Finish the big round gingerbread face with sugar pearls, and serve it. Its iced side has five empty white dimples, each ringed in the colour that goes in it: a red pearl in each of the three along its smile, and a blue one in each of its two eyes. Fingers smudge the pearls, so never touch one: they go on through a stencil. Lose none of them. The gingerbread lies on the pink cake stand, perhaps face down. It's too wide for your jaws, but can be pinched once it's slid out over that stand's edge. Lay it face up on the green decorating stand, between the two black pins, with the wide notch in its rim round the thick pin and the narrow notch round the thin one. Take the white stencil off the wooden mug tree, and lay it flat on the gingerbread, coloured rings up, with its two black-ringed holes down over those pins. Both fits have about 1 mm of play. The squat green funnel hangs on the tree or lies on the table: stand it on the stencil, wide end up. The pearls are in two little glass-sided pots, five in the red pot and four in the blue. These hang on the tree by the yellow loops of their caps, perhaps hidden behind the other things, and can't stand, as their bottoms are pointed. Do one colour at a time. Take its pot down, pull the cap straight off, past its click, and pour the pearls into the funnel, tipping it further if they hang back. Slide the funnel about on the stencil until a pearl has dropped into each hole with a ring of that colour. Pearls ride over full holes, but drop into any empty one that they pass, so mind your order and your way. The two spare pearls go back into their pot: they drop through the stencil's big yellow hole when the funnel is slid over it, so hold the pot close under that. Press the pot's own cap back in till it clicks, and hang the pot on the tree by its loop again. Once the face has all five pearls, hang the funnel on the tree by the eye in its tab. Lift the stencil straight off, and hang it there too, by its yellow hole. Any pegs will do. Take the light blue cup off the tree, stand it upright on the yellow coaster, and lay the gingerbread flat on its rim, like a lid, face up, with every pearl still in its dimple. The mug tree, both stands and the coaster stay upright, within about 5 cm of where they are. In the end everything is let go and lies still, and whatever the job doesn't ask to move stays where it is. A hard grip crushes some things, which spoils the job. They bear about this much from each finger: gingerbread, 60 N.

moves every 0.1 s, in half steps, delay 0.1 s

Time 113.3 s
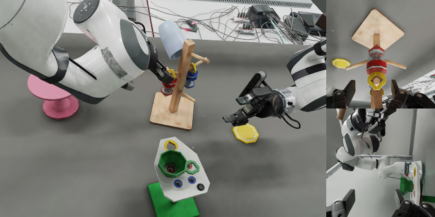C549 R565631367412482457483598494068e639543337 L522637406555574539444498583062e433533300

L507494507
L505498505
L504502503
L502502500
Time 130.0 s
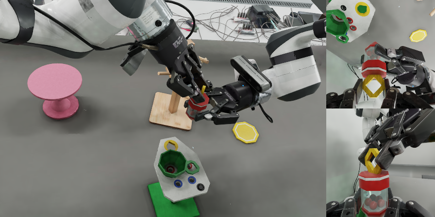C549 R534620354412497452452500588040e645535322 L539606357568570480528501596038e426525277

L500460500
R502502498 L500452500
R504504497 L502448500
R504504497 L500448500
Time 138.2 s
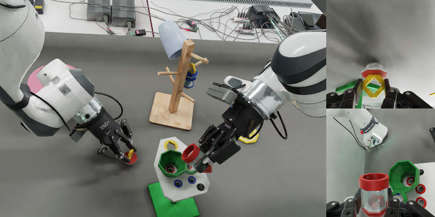C549 R537632324438559448494563578040e664528310 L501686359567569472538500592038e428542318

R504498497
R504500497
R504502497
R504504497
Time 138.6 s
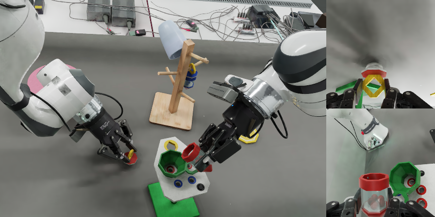C549 R537632324438559448494562578040e664527310 L502686359567569472538500592038e428542318

R504504499
R504502499
hold
hold
hold
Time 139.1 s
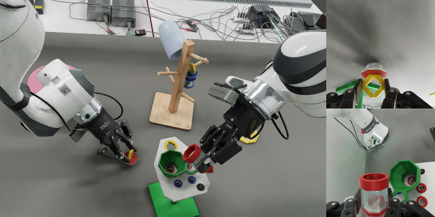C549 R538632324438559448494563578040e665527310 L502686359567569472538500592038e428542318

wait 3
R498502502497500492490
R498504502494500481490
R494502501489500472490 L502502500
R485500504488500470490 L502504500
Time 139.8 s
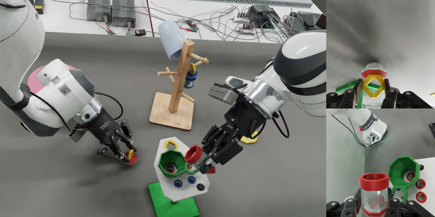C549 R540633323442562447497564577040e665527310 L502686359567569472538500592038e428542318

R479502507486500468490 L502504500
R474508511486500466490 L502506500
R472518513485500462490 L502506500
R470524512485500462490 L502506500
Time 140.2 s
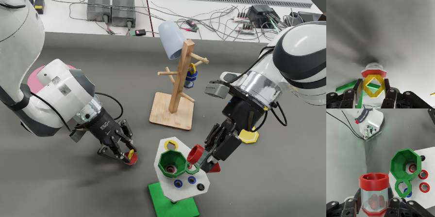C549 R541630323450566443506568573040e664528310 L502686359567569472538500592038e428542318

R468526512487500464490 L502508500
R468524514488500468490 L502508498
R470522512489500472490 L502508500498500500524
R470518512489500474490 L502508500498500500524
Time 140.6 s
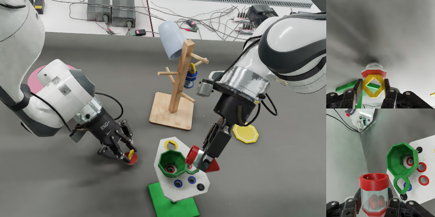C549 R540631323463569438519571568040e657529312 L502686359567569472538500593038e428542318

R472516511491500475490 L502506500500500500524
R474516511491498475490 L502504502500500500517
R474516511491498475490 L501502504500500500506
R472516511491498475490 L501500504
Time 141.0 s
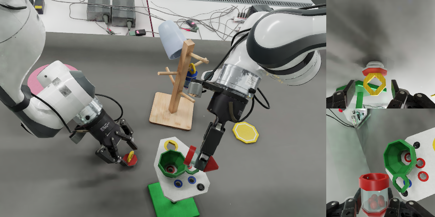C549 R540632323471570435528571564040e652531313 L502687358567569472538501593062e428542319

R472518513491500477490 L493490509
R472518513491500477490 L482482512
R472518513491498477490 L472468514
R472516511491498475490 L460456515
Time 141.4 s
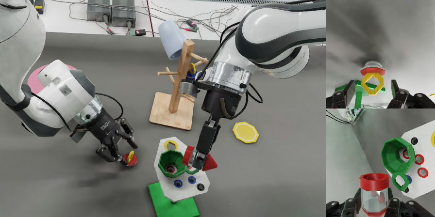C549 R539632324478570432536571561040e647533315 L502686359567569473537500593062e428542319

R472516513491498475490 L456434510
R472516511491498477490 L455418504
R472516511494498481490 L462418497
R472516511494498483490 L465424491
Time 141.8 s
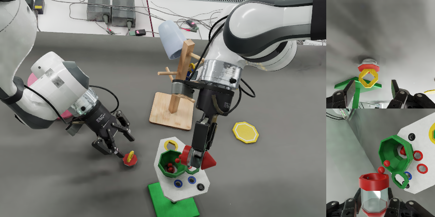C549 R539631324486568428544569557040e642535317 L498681364568568473536500593062e426540317

R475516509494498483490 L466434483
R475516509494496483490 L465446477
R475516509494496481490 L467460476
R475516509493496479490 L471470474
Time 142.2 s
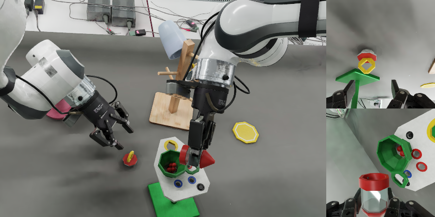C549 R538631324491567426549568555040e638537318 L497674365569568474536499593062e425537312

R473516509491498477490 L473478474
R471518508491498477490 L475480475
R471518508489496474490 L478482481
R469518508490496470490 L485484488
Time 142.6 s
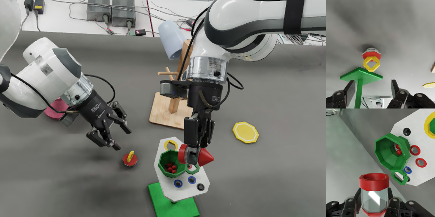C549 R538630325497564423556565552040e633540320 L495673363568568472537501593062e425536310

R466518510488496468490 L493490495
R464520509488496466490 L498496498
R462520509486496466490
R463522507486496466490 L504504503
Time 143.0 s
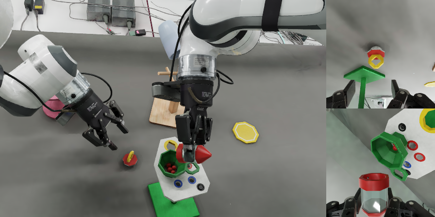C549 R537629325505560420564559548040e627545323 L493670362567569472538501593062e424534307

R463520507486496468490 L504504503
R463520505486496470490 L503504504
R464518501488496480490 L503504504
R466518498491496489490 L503504504
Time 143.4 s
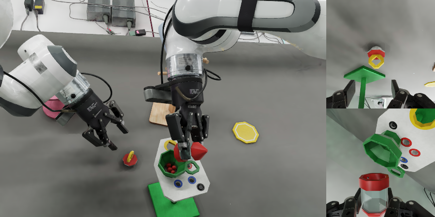C549 R536629327517552417575549545040e620554328 L493670362567569472538501593062e424534307

R469516494492498497490 L503504504
R471512490494498499490 L503504504
R473510488494498501490 L503504504
R473510488494498501490 L503504504
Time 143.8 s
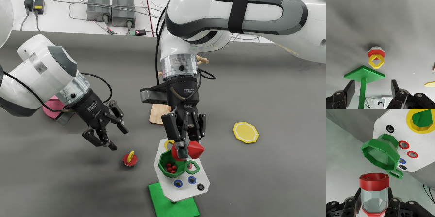C549 R535630328519551416576547546040e617558330 L493670362567569472538501593062e424534307

R475512491494500501490 L503504504
R479512493 L503504504
R488508496 L504504503
R494502499 L504504503
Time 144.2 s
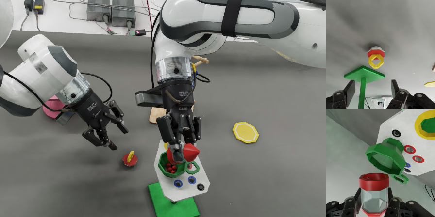C549 R532632327520549415575548545040e615561331 L493670362567569472538501593062e424534307

R498496500 L502504502
R502492500
R502492500
R504496501
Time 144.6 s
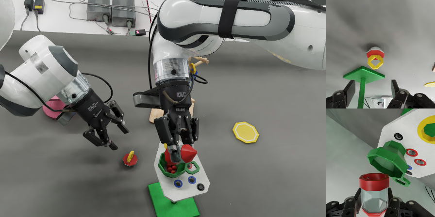C549 R531632327520549415575548545040e614562331 L494671362567568472538501593062e424534308

R504496501
R506496501
R504496501
R504496499
R504498499
R504498497
R504500497
R504502497
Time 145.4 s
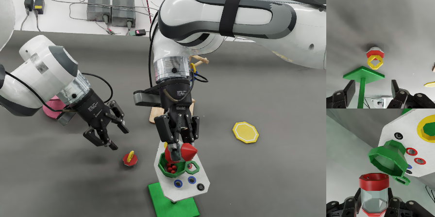C549 R531631327519549415575548545040e614562331 L494671362567568472538501593062e424535308

R504502497
hold
hold
hold
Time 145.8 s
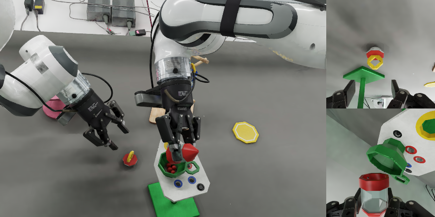C549 R532631327519548415576548544040e615561331 L494671362567568472538501593062e424535308

hold
R496504499
R496504499
R498504500505500509490
R502506498508500517490
R509506495513498528490
